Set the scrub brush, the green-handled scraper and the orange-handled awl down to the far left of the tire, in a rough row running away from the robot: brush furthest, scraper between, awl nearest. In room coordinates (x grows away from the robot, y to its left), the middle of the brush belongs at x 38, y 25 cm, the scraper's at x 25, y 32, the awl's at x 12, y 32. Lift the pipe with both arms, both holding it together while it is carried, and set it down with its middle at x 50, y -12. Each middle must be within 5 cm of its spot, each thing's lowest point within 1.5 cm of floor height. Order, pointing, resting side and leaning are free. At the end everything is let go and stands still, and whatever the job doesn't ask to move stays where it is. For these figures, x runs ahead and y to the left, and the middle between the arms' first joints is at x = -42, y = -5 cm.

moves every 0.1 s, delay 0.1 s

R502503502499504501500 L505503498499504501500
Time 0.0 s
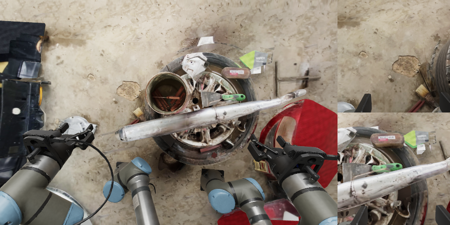C595 R574643219502588548600501493087 L408642229502587549600500494088

R503506505498507503500 L510506496498508503500
R507513510496515506500 L521513493496516506500
R508517513494520507500 L528517490494521508500
R511522517493528509500 L536522487492527510500
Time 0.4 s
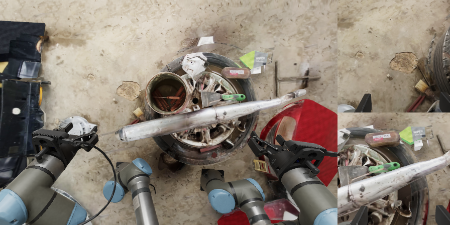C595 R576646221504589545598505482087 L413645227504589546598505482088

R512524518492531510500 L539524486491530511500
R514526520492533512500 L541527486491532511500
R513525520491532512500 L541527485491533511500
R513526520491532512500 L541526485491532512500
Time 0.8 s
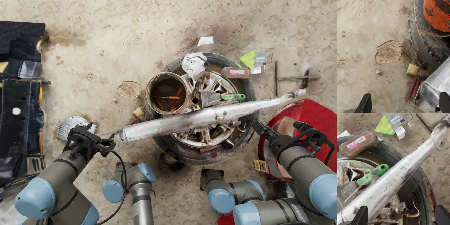C595 R580655227507594533583513446087 L427653222507594534583513447088

R513526520491532511500 L541526485491532512500
R513526520491532511500 L541526486491532512500
R513525520491532511500 L541526485491532511500
R511523518492529511500 L537523487492529511500
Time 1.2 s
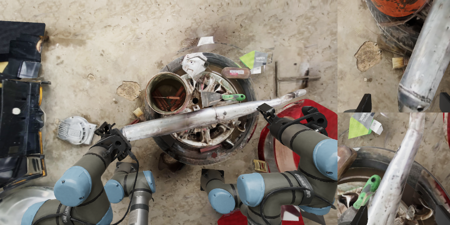C595 R585664234504598520553515416087 L442663216504598521553516417088

R510521516493526509500 L533521488493526510500
R507515511495518506500 L523515492495519507500
R505510509497513504500 L517511494496514505500
R502504504499506502500 L508505498498506502500
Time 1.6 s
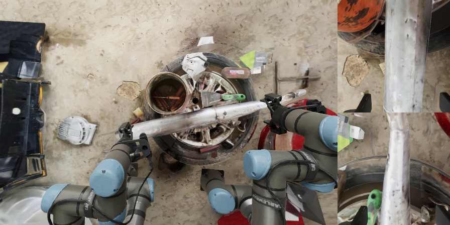C595 R588671239499599512524512404087 L452669212498599513524513404088

R501501503500503501500 L504503499499503501500
hold
hold
hold
R500509502500500501487 L499509502
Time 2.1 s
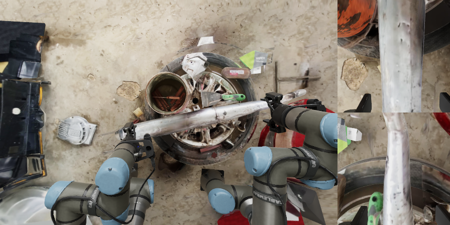C595 R588672240498599511521511403087 L454671212497599512520512403088

R499519504500500501487 L499519503
R499530505500500501488 L499530504
R499533505 L499533505
R499534504 L499533505
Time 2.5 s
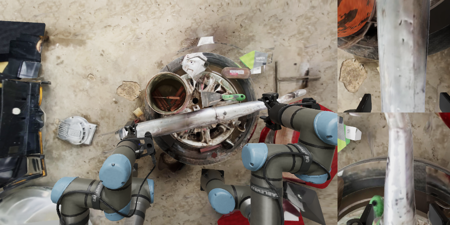C595 R588679241497599512520512403074 L454677213497599512520512403088

R499532503 L499531504
R498528503 L499528503
R498526503 L499526503
R499517502500500500493 L499516502500500500493
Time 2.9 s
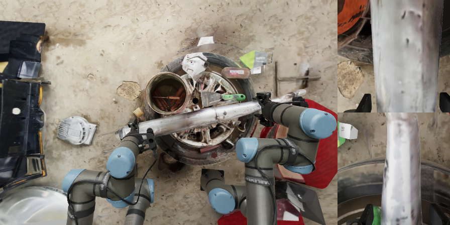C595 R588690243497599512520512403074 L453688214497599512520512403088

R500508500500500500493 L500507501500500500493
R500501499500500500460 L500500500500500500460
R500500499500500500460 L500499500500500500460
R500500499500500500460 L500499500500500500460
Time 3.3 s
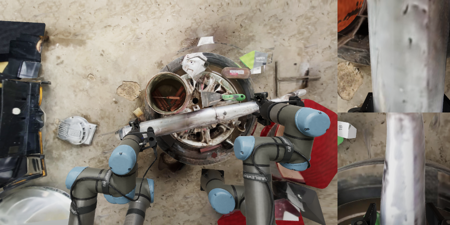C595 R588693243497599512520512403060 L453691214497599512520512403077

R499500500500500500460 L500499501500500500460
R499500500500500500460 L500499501500500500460
R500500500500500500460 L500499500500500500460
R500500499
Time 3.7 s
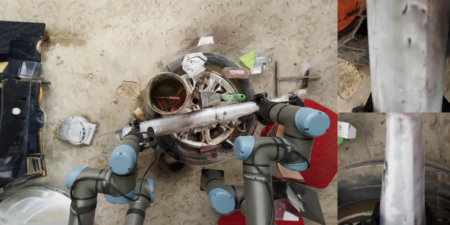C595 R588693243497599512520512403053 L453691214497599512520512403074

hold
R500490499 L500490499
R500480498 L501480498
R501463497 L501464499
R502455495 L501456500
R502438492501502500490 L500441503501502500490
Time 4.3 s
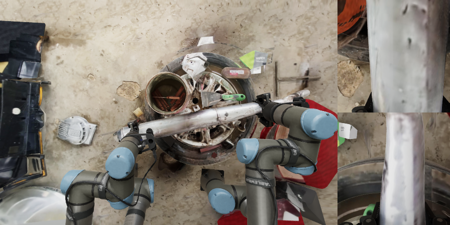C595 R588685242497599511520512403053 L453684214497599511520511403074

R502428490501503499490 L500431504501503500490
R502420493501504499490 L499424509502504499490
R501422497501503499490 L499427512501504499490
R498438515501503500490 L496442530501503499490
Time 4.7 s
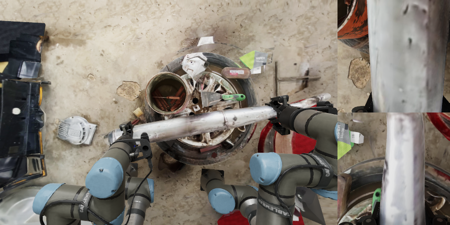C595 R589660239498599512517512402053 L453659215498599512517512402074

R495454531501503500490 L493456544501503500490
R490477554501503500490 L488480567501503500490
R489488565501503499490 L486491580501503500490
R487499573501503499490 L485501590501504500490
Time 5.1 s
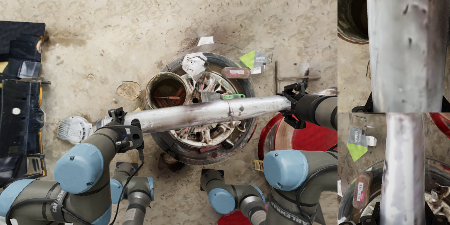C595 R587645251499599513513513402053 L450645233499599513513513402074

R487498574501503499490 L486501590501504499490
R487499573501504500490 L485502590501504499490
R487499574501504500490 L486503590501503499490
R487504573501504500490 L486507590501503500490
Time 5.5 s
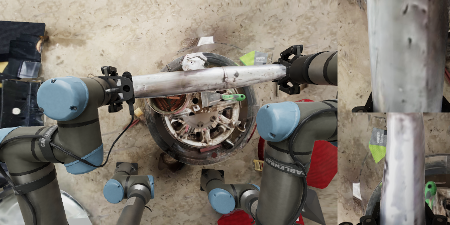C595 R582645277500599514509514401053 L445646265501599514509514401074

R487508573501503499490 L486511589501503500490
R487518570500503499490 L486519587501504499490
R487524569501503499490 L487525586501504499490
R488534564501504500490 L488536582501504499490
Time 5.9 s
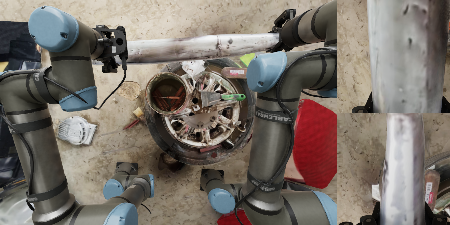C595 R578649303501599515505514401053 L440651297502599514505514401074

R488539562501504500490 L488541580501503500490
R489546557501503500490 L489550573501503500490
R489550554501503499490 L490551571502503500490
R490556550501503499490 L491557567501504499490
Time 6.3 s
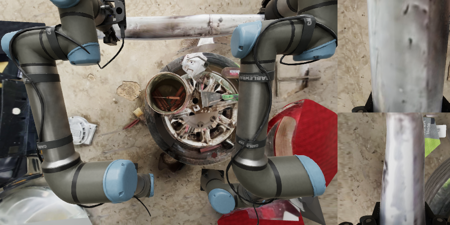C595 R574663324502599515500515401053 L436667324503599515501515401074

R490556549501504499490 L491557567501504499490
R491560545501504500490 L493561562501504499490
R491562542501503500490 L493565558501503500490
R493563533501502500490 L495565545501503500490
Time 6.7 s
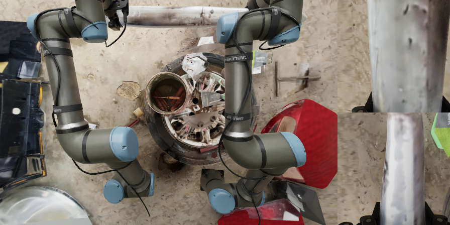C595 R571684341504599516496516401053 L433688348504599516496516401074

R494561527501502499490 L496563536
R495560518 L497560522
R496560515 L498559517
R497560508 L499559508
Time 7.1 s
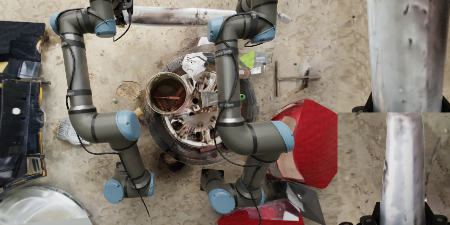C595 R570707350505598517494517402053 L432711360504599516494516402074

R498560505 L500560505
R499553502 L501553501
R499546502 L501545501
R499531501 L501530501
